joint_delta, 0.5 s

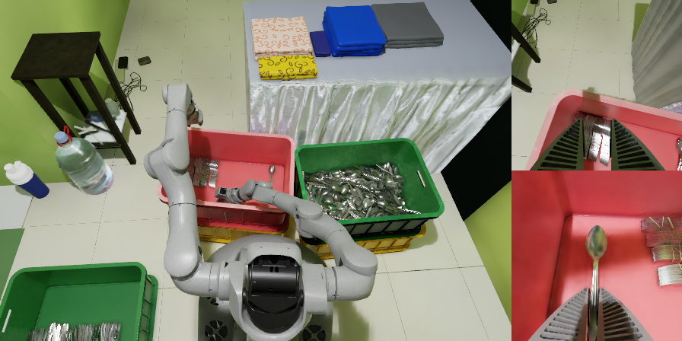R joints 5 7 -93 -39 36 -19 29, 503 262 32, 12 60 -79, 99 -9 7, 12. L joints -49 10 -31 3 28 69 4, 749 346 382, 44 7 -89, 16 -99 1, 39. Camera -197 41 1481, 54 1 -84, 3 -100 1

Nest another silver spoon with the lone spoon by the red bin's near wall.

R498502499500500499497511 L500500500500500500500499
